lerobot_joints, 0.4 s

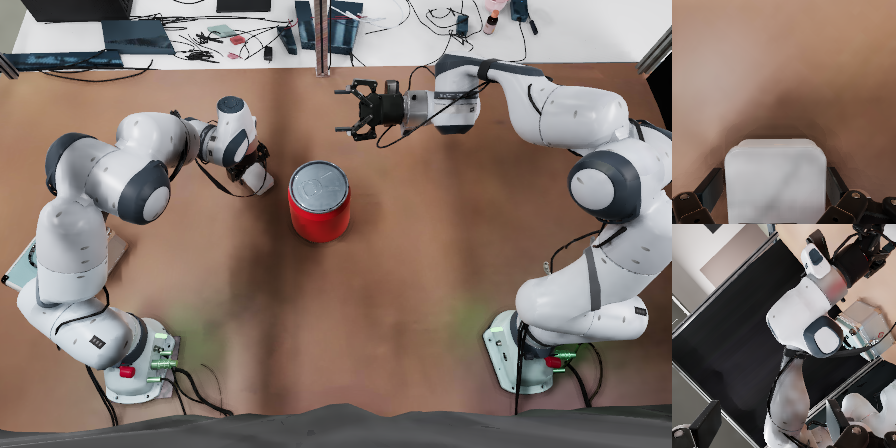R joints -10 20 40 -116 101 118 -8, 505 -20 372, -2 100 0, -64 -2 -76, 87. L joints -35 34 7 -113 -7 147 -64, 537 251 7, -1 0 -100, 66 -75 -1, 87. Camera -181 3 1245, 40 -2 -92, -2 -100 1
{"right_j1.pos": -10.3, "right_j2.pos": 19.7, "right_j3.pos": 40.2, "right_j4.pos": -116.3, "right_j5.pos": 100.9, "right_j6.pos": 118.0, "right_j7.pos": -7.6, "right_grip.pos": 100, "left_j1.pos": -35.1, "left_j2.pos": 33.9, "left_j3.pos": 6.6, "left_j4.pos": -113.5, "left_j5.pos": -7.2, "left_j6.pos": 146.8, "left_j7.pos": -64.3, "left_grip.pos": 99}

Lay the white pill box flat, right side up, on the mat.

{"right_j1.pos": -10.3, "right_j2.pos": 19.7, "right_j3.pos": 40.2, "right_j4.pos": -116.3, "right_j5.pos": 100.9, "right_j6.pos": 118.0, "right_j7.pos": -7.6, "right_grip.pos": 100, "left_j1.pos": -35.5, "left_j2.pos": 29.4, "left_j3.pos": 7.2, "left_j4.pos": -114.0, "left_j5.pos": -6.4, "left_j6.pos": 143.1, "left_j7.pos": -64.9, "left_grip.pos": 100}
